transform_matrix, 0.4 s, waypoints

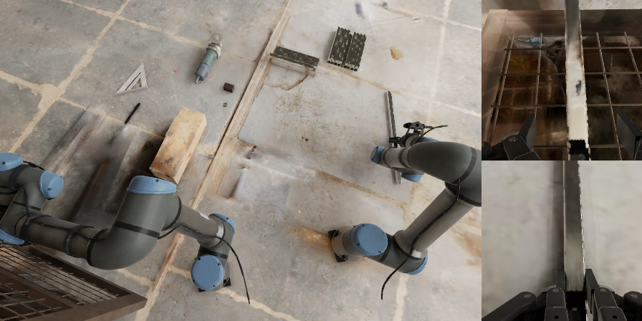R 447 -712 16, 52 -16 -84, -29 -96 0, 20. L 228 932 305, -60 38 -70, -54 -84 0, 75. Camera -8 183 1269, 36 -7 -93, -19 -98 0
right matrix: 0.800 -0.294 0.523 0.447 -0.245 -0.956 -0.163 -0.712 0.548 0.003 -0.837 0.016; gripper: 0.020
left matrix: 0.591 -0.535 -0.604 0.228 -0.377 -0.845 0.380 0.932 -0.713 0.003 -0.701 0.305; gripper: 0.075

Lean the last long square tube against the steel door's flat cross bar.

right matrix: 0.809 -0.293 0.509 0.446 -0.245 -0.956 -0.161 -0.713 0.534 0.006 -0.845 0.059; gripper: 0.000
left matrix: 0.590 -0.536 -0.604 0.259 -0.378 -0.844 0.380 0.913 -0.713 0.004 -0.701 0.344; gripper: 0.088
